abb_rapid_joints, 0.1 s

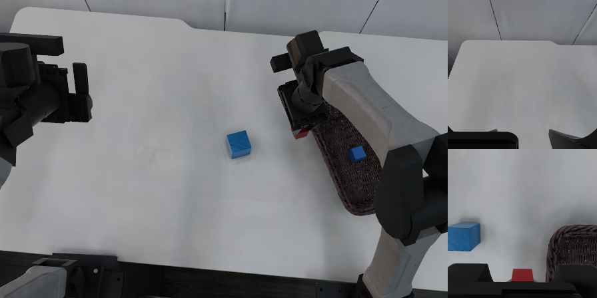R joints 20 117 92 -57 0 0, 356 -171 120, 14 6 -99, 35 -94 0, 25. L joints -1 72 71 -43 -1 0, 331 301 252, 72 0 -70, -1 -100 -1, 74. Camera 21 1 877, 35 0 -94, 5 -100 2
T_ROB_R: MoveAbsJ [20.2,116.7,92.2,-56.6,-0.4,-0.3], vmax, fine, tool0;
T_ROB_R: g_MoveTo 24.7;
T_ROB_L: MoveAbsJ [-0.9,72.5,70.9,-42.6,-0.9,0.2], vmax, fine, tool0;
T_ROB_L: g_MoveTo 74.0;

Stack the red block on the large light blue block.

T_ROB_R: MoveAbsJ [24.2,117.2,94.0,-55.7,0.8,5.3], vmax, fine, tool0;
T_ROB_R: g_MoveTo 0.0;
